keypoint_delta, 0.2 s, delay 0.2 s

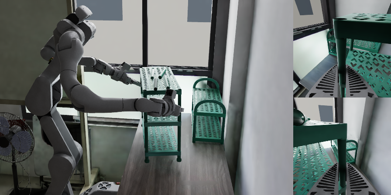R 183 682 1680, 43 38 82, 89 0 -46, 21. L -27 704 2169, 82 49 29, 34 0 -94, 21. Camera 1049, 0 34 94, 100 0 0

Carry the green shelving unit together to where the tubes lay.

R414505417540501482515502485 L521498451501499485515498466
